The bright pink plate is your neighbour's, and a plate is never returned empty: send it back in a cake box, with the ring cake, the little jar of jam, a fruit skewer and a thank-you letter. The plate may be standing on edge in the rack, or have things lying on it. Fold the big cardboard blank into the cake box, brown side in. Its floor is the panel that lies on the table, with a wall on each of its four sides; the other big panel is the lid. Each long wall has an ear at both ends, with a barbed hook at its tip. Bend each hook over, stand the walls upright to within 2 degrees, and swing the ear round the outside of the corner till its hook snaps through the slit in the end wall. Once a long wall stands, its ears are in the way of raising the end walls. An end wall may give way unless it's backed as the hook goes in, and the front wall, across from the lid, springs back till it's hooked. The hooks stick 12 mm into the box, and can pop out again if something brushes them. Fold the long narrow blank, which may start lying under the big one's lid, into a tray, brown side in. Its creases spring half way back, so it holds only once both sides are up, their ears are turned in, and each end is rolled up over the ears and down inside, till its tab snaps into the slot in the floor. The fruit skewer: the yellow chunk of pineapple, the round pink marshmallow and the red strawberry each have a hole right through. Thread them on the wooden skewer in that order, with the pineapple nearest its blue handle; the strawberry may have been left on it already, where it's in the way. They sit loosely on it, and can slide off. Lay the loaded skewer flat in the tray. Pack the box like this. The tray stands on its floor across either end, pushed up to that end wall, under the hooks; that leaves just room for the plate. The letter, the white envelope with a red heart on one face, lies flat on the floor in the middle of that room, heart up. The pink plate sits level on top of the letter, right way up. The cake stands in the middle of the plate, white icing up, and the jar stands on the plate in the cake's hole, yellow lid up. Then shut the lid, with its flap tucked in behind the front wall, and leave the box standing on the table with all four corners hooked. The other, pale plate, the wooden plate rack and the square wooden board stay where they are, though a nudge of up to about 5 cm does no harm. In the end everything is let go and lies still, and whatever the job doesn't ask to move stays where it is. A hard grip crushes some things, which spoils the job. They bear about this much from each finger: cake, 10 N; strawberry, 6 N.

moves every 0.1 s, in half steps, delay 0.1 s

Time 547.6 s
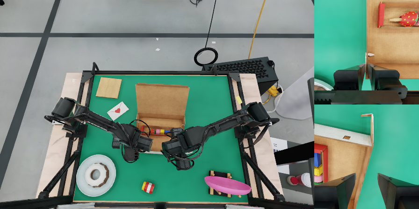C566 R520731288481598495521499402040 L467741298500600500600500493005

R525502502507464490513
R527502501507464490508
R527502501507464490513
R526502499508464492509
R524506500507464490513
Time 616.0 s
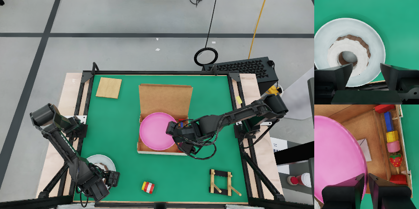C566 R521725307461591512587541472005 L432735262500600500598500482059

R502504504
R503502501
R500502500
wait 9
R501504502501500497495
R502510504
R499512503500500496495
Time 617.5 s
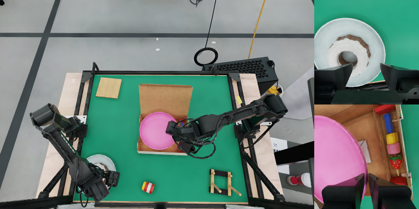C566 R522727308462592512587540472005 L432735262500600500598500482059

R499510503
R498510501500502496495
R500510500
R500508500
R500508500499500498495
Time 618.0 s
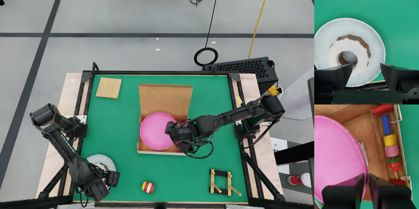C566 R522729308465593513588537472005 L432735262500600500598500482059

R501508502
R499508503498500496495
R499508503
R498508501500500496495
R498508501
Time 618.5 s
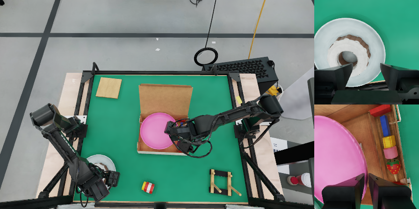C566 R522731309467594512589535471005 L432735262500600500598500482059

R498508501
R501510502501502497495
R501506502
hold
hold
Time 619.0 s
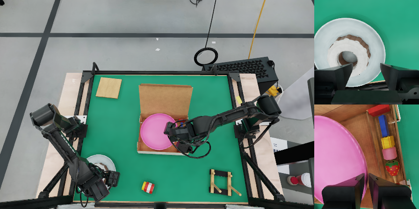C566 R522733309469594512590533471005 L432735262500600500598500482059

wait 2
R500502500
R500506500
R500508500
R500510500
R500510500
R500510500
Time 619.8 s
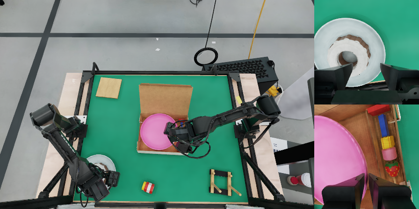C566 R522735309469594513590534471005 L432735262500600500598500482059

R502512499
R502510499
R502510499
R500510500
R500510500
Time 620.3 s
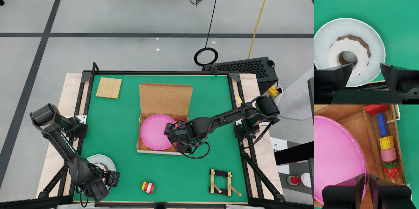C566 R522737309469594513590533471005 L432735262500600500598500482059

R500510500
R500508500
R500510500
R500510500
R500510500
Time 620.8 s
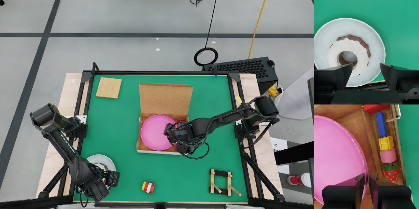C566 R522739309469594513590533471005 L432735262500600500598500482059

R500508500
R500508500
R502510499
R501510497
R501508497
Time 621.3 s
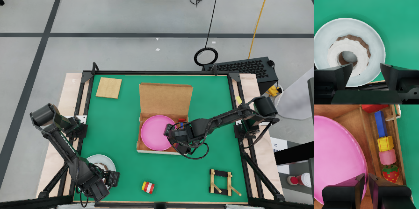C566 R522741309469594513590533471005 L432735262500600500598500482059

R500508500
R499508498
R499510498
R501510497
R502508499
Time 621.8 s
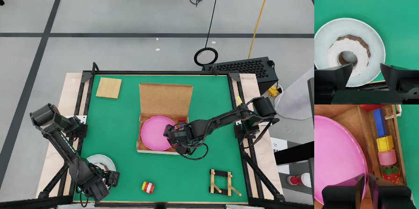C566 R522743309469594513590533471005 L432735262500600500598500482059

R499506498
R501508497
R501510497
R502512499
R501508497
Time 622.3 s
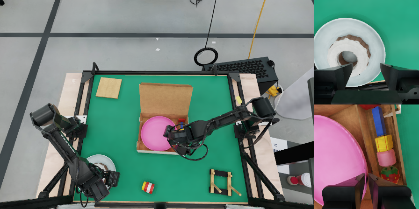C566 R521745309468594513589534471005 L432735262500600500598500482059

R502506499
R502504499
R503504501
R503504501
R503504501
hold
R502502499499500498514 L498502501
R502502499499500498511 L499500503
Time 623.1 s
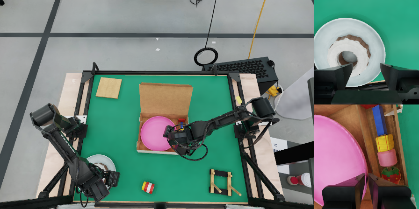C566 R521745308468594513589534471006 L432736262500600500598500482059

R504490500500500500509 L499500503
R509480496 L498500501
R511472495
R508468494 L498502501
R503476497
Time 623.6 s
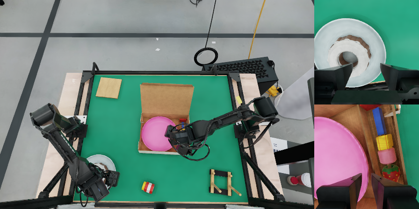C566 R523741308470594513590533471015 L432736262500600500598500481059

R499478498 L501514502
R499478498 L500524500
R497474499 L498532501
R499472498 L500530500
R499472498 L500530500
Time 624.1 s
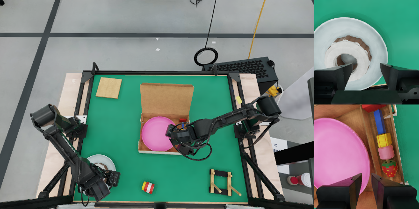C566 R524736308470594513590533471015 L432741262500600500598500482059

R499480498 L498522501
R497476499 L498514501
R497470499 L500508500
R497464499 L500508500
R497464499 L500510500
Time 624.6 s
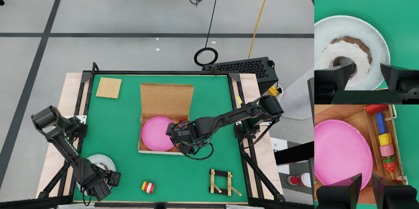C566 R524730308470594513590533471015 L432744262500600500598500481059

R497476499 L500506500
R508482499495506502500 L498506501
R519484498491514504500 L498508501
R524482500489518505500 L499510503
R522482499490516507500 L499510503
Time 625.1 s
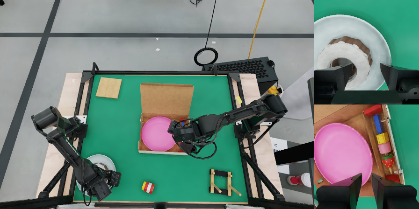C566 R527726308469594512587533463015 L432746262500600500598500481059

R522484499492516506500 L498506501501500502495
R523482498491516504500 L500502500501500502495
R523480498489518505500 L500500500500500500494
R521482497489516505500 L500502500500500500494
R521484497490516507500 L500502500500500500494
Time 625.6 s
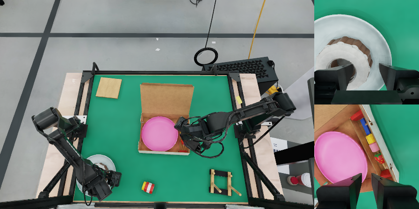C566 R533722307467594509579533448015 L432747262500600500598500482050

R523482498490516507500 L501500502500500500494
R524482500489518505500 L500500500500500500494
R520482500491516504500 L500500500500500500494
R521484497491516504500 L500500500500500500494
R523482498490518507500 L500500500500500500494
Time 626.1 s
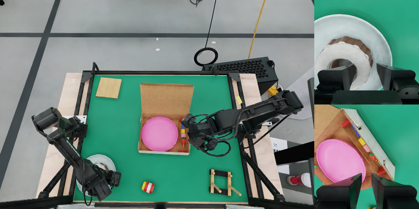C566 R539718307465593507570531435015 L432747262500600500598501482041

R523482498490518507500 L500500500500500500494
R522482499491516504500 L500500500500500500494
R522482499491516504500 L500500500500500500494
R523482498489518505500
R523482498489518505500
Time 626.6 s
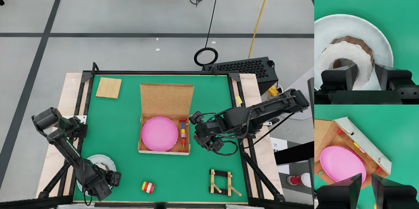C566 R545714307462592505558528423015 L432747262499600500598501482034

R522484499490516507500
R517484499492514506500 L502488499500502500507
R515488500493512503500 L503476501500504500500
R513488501493510503500 L503468501500506500500
R514486498493510503500 L502470504
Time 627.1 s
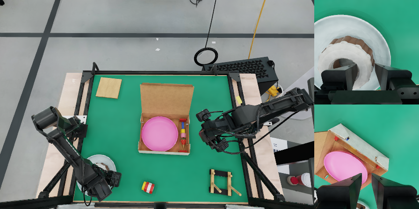C566 R549711307460592504547524415015 L432743262499600501598501480034

R514488498493510503500 L503470503500504500500
R514488498494512505500 L503470501500506500500
R508490499495508504500 L502478499
R510490498495506502500 L507484506497506499500
R513488501495510502500 L516484511497510499500
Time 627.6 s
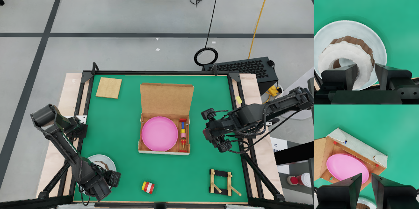C566 R553709306458591503540521411015 L433737263500600500597501476034

R515486500494510505500 L520482515500512500500
R515488500494512505500 L519480513500512500500
R515488500493512503500 L518480512500512500500
R514488498495510502500 L518482512500512500500
R513486499495510502500 L521486513500512500500
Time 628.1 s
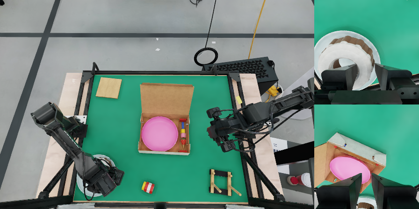C566 R557707306457590503531517406015 L438733266500600500594500466034

R513486499494510505500 L524492514500512500500
R513486501494510505500 L524492515500512500500
R513488501494512505500 L524494515500512500500
R513488501495510502500 L524492515499512498500
R513488499493510503500 L523494516499512498500
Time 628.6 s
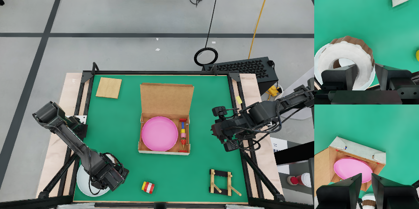C566 R560704306455589503521514403015 L444731270500600500590500457034

R511490500495510502500 L519494513500512500500
R511488500495508504500 L521496513500512500500
R513488499495510504500 L524496515500512500500
R513486499494510505500 L524498515500512500500
R513488499493510503500 L524496515500512500500
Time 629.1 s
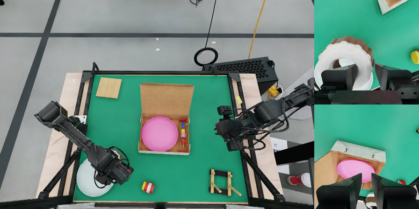C566 R563702306453588503513510401015 L450730274500600500585500448034

R513488501493510503500 L523496516500512500500
R513488501493510503500 L524496515500512500500
R511488500494510505500 L521496513500510500500
R511488500495510504500 L521496513500512500500
R513488499495510502500 L522496514500512500500
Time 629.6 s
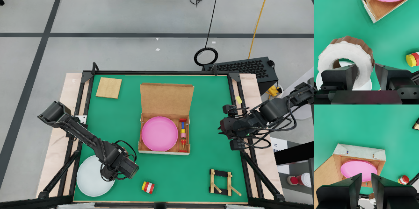C566 R566700306452587503505506400015 L456729277500600500580500440034

R513488501493510503500 L525498517500512500500
R513488499493510503500 L525498517500512500500
R513486499494510505500 L524498515500514500500
R513488499494510505500 L524496515500512500500
R511488500495508504500 L522496514500510500500
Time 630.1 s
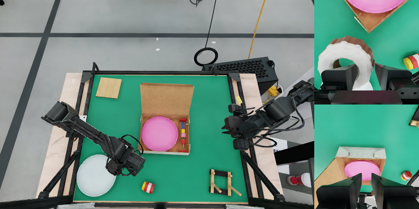C566 R570698306450587503496501400015 L463728282500600499573500432034

R506492499 L521496513499512498500
R503496501 L522498514500512500500
L524496515500512500500
L524498515500512500500
L524496515502512499500
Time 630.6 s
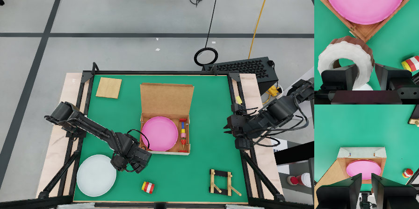C566 R571697306450586503494500400015 L468728285500600500566500425034

L524496515502512499500
L522496514500512500500
L522498514500512500500
L524498515500512500500
L524496515500512500500
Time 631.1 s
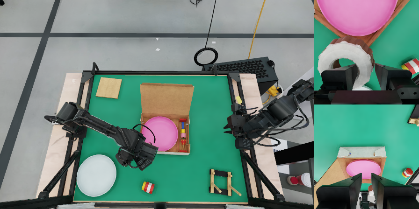C566 R571697306449586503494500400015 L474727289500600500558500418034

L524496515500512500500
L524496515499512498500
L524496515499512498500
L522496514500510500500
L522496514500510500500
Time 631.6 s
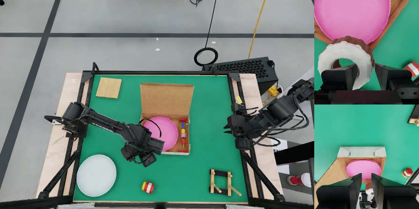C566 R571697306449586503494500400015 L480726293501600499550499413034

L522496514500512500500
L524496515500514500500
L524496515500512500500
L524496515500512500500
L524496515502512499500
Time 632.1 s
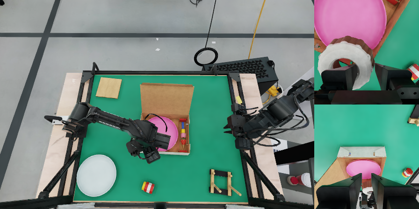C566 R571697306449586503494500400015 L486726297500600499541499409034

L522496514502512499500
L522496514500510500500
L524496514500512500500
L524494515499512498500
L521496513500510500500
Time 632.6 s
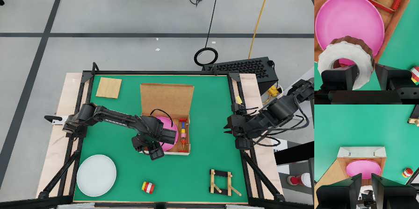C566 R571697306449586503494500400015 L492725301500600499531499405034

L519498513500510500500
L516496511500508500500
L516496511500508500500
L513496510500508500500
L512498508500506500500
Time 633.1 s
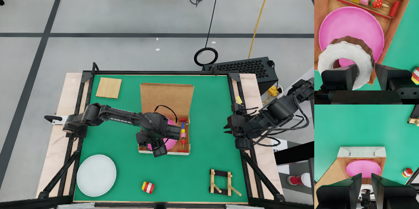C566 R571697306449586503494500400015 L496724303500600499525499403034

L508498503
L505500502500504500500
L506500504
L509502505500506500500
L510500507
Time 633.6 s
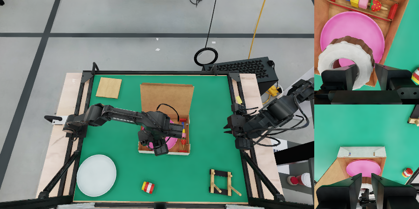C566 R571697306449586503494500400015 L498724305500600499522499402034

L507500506500504500500
L506500504500504500500
L508500503
L508502503500504500500
L506502504500504500500
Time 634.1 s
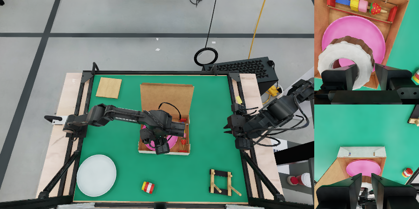C566 R571697306449586503494500400015 L500725306500600499518499402034

L506502504
L503504503
L502506499
L501508497
L499506498
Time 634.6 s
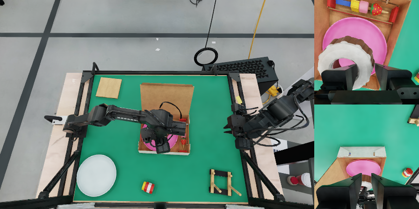C566 R571697306449586503494500400015 L501726307500600500517500401034

hold
hold
hold
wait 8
L501512497
L502524495
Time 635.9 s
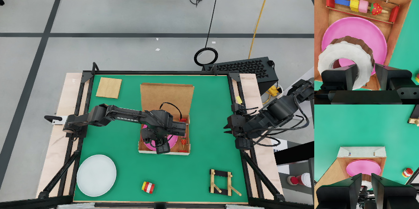C566 R571697306449586503494500400015 L501727306500600500517500401034

L503524497
L502522499
L502520499
L502522499
L500520500
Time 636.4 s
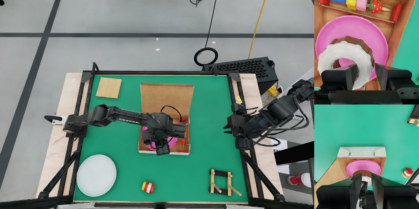C566 R571697306449586503494500400015 L501733306500600500516500401034

L500518500
L500514500
L500510500
L501510502
L503510501
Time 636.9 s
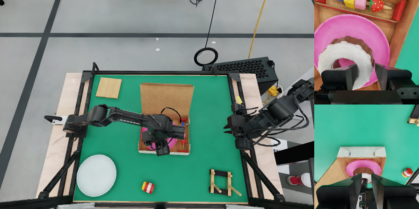C566 R571697306449586503494500400015 L501736306499600500516500401034

L501510502
L500510500
L500510500
L500510500
L500508500
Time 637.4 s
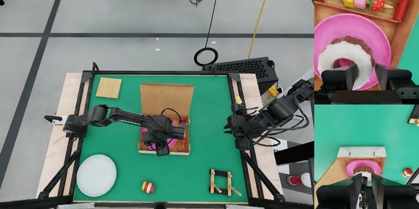C566 R571697306449586503494500400015 L501739306500600500516500401034

L500510500
L500510500
L500510500
L500510500
L502510499
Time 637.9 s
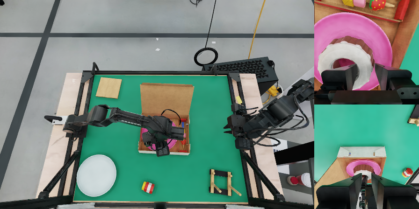C566 R571697306449586503494500400015 L501741306500600500516500401034

L500510500
L500506500
hold
hold
hold
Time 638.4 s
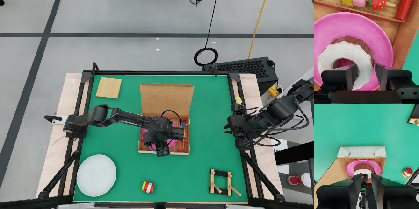C566 R571697306449586503494500400015 L501742306500600500516500401034

L500504500
L500506500
L500508500
L500510500
L500510500
L500510500
L500510500
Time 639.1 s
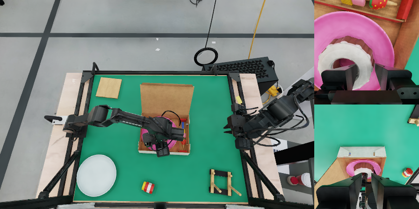C566 R571697306449586503494500400015 L501744306500600500516500401034

L500508500
L498510501
L500500500
L500500500
hold
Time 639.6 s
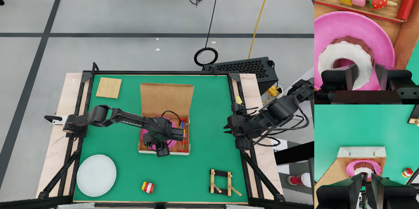C566 R571697306449586503494500400015 L501744306500600499516499401034

hold
hold
R496498511501500506500 L500502500499500498514
R490494522501500513500 L500502500499500498514
R488494527503500516500 L498502501500500500509
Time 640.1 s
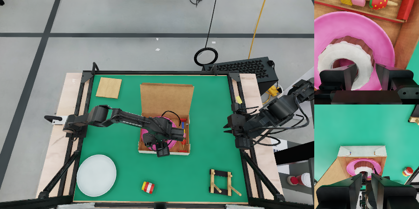C566 R570696308446584503494500400015 L502745306501600499516499401046

R488494527505498515500
R492496521503498512500
R490494522504498514507 L500488500
R489494525504498514507 L500476500
R488494527503500516500 L500470500
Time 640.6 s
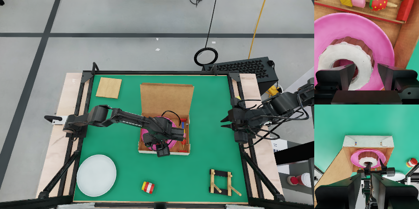C566 R567695314435576505495503400021 L502743306501600499516499401047

R488494527503500516500 L500470500
R492496521503498512500 L500474500
R492494521503498512500 L500474500
R490494522505498515500 L498472501
R488494527503498516500 L500468500
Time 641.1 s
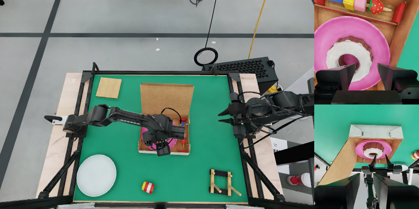C566 R565693320426567506495504400021 L502736306501600499516499401047

R488494527503498516500 L500468500
R490494522504498514500 L500474500
R491494519504498514506 L497486499498498501500
R491492524502498514506 L497492497
R488492527503498516500 L498492495498496501500
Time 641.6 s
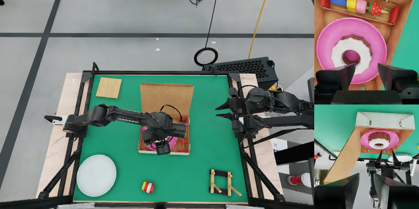C566 R562692327418557507496506400027 L501731306501600499517498402047

R488492527506498517500 L498490496498494501500
R491496519504498514500 L498492496
R491496519503498512500 L496498495496494500500
R488494523502498514500 L496500491494492501500
R488494527503500516500 L494500492494490501500
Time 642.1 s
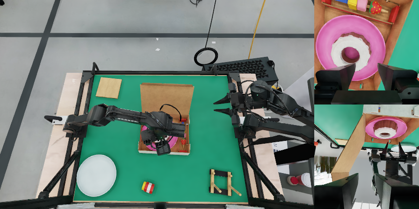C566 R560690333411545508496509400027 L501729304500600496523496403047

R488492527505498515500 L496498491494492501500
R491494519503498512500 L497500493496494500500
R491494519503498512506 L495500489494490501500
R488496523504498514506 L492502488491486500500
R488494527503498516500 L492502486489484500500
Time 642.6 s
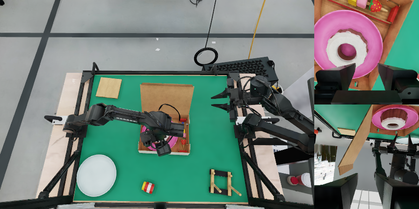C566 R557688339406533508496512401032 L499729302500600491531491405047

R488494527503496516500 L492502486489486500500
R492494521503498512500 L494500487492488501500
R492496521503498512500 L495500489491488500500
R488496523502498514500 L494500487491486500500
R488494527503498516500 L492502486489486500500
